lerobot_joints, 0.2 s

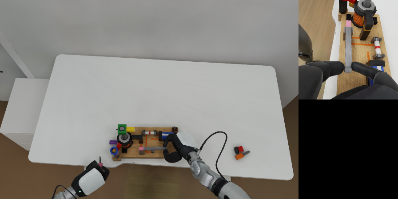R joints -26 -68 63 -15 29 15 -14, 322 -98 98, 6 67 -74, 100 0 9, 12, tips -11 98 187, -10 125 190, -17 98 120, -37 101 116, -58 103 121. L joints -35 83 -123 1 52 46 71, 246 182 53, 72 -18 -67, 13 -92 38, 18, tips -6 87 196, -5 120 199, 5 92 124, 26 97 121, 46 101 126. Camera -3 -30 1193, 45 0 -89, 0 -100 0
{"right_j1.pos": -25.7, "right_j2.pos": -67.8, "right_j3.pos": 63.2, "right_j4.pos": -15.1, "right_j5.pos": 29.1, "right_j6.pos": 15.0, "right_j7.pos": -14.1, "right_grip.pos": 12, "right_thumb_x.pos": -11.3, "right_thumb_y.pos": 98.5, "right_thumb_z.pos": 186.7, "right_index_x.pos": -9.9, "right_index_y.pos": 125.3, "right_index_z.pos": 189.7, "right_middle_x.pos": -16.9, "right_middle_y.pos": 97.9, "right_middle_z.pos": 120.2, "right_ring_x.pos": -37.5, "right_ring_y.pos": 100.9, "right_ring_z.pos": 116.2, "right_little_x.pos": -57.9, "right_little_y.pos": 102.8, "right_little_z.pos": 120.6, "left_j1.pos": -34.7, "left_j2.pos": 83.0, "left_j3.pos": -123.2, "left_j4.pos": 1.2, "left_j5.pos": 51.6, "left_j6.pos": 45.7, "left_j7.pos": 71.4, "left_grip.pos": 17, "left_thumb_x.pos": -5.8, "left_thumb_y.pos": 86.8, "left_thumb_z.pos": 195.8, "left_index_x.pos": -5.3, "left_index_y.pos": 119.9, "left_index_z.pos": 199.1, "left_middle_x.pos": 5.2, "left_middle_y.pos": 91.9, "left_middle_z.pos": 124.5, "left_ring_x.pos": 25.5, "left_ring_y.pos": 97.3, "left_ring_z.pos": 121.3, "left_little_x.pos": 45.6, "left_little_y.pos": 100.6, "left_little_z.pos": 125.9}

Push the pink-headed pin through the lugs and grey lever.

{"right_j1.pos": -25.7, "right_j2.pos": -67.8, "right_j3.pos": 63.2, "right_j4.pos": -15.1, "right_j5.pos": 29.1, "right_j6.pos": 15.0, "right_j7.pos": -14.1, "right_grip.pos": 0, "right_thumb_x.pos": -11.3, "right_thumb_y.pos": 98.3, "right_thumb_z.pos": 186.8, "right_index_x.pos": -9.8, "right_index_y.pos": 125.0, "right_index_z.pos": 189.5, "right_middle_x.pos": -16.9, "right_middle_y.pos": 97.9, "right_middle_z.pos": 120.2, "right_ring_x.pos": -37.5, "right_ring_y.pos": 100.9, "right_ring_z.pos": 116.2, "right_little_x.pos": -57.9, "right_little_y.pos": 102.8, "right_little_z.pos": 120.5, "left_j1.pos": -30.1, "left_j2.pos": 79.4, "left_j3.pos": -123.2, "left_j4.pos": -3.7, "left_j5.pos": 52.3, "left_j6.pos": 51.8, "left_j7.pos": 73.3, "left_grip.pos": 0, "left_thumb_x.pos": -5.8, "left_thumb_y.pos": 86.5, "left_thumb_z.pos": 195.9, "left_index_x.pos": -5.3, "left_index_y.pos": 120.0, "left_index_z.pos": 199.1, "left_middle_x.pos": 5.2, "left_middle_y.pos": 91.9, "left_middle_z.pos": 124.4, "left_ring_x.pos": 25.5, "left_ring_y.pos": 97.4, "left_ring_z.pos": 121.2, "left_little_x.pos": 45.5, "left_little_y.pos": 100.6, "left_little_z.pos": 125.9}
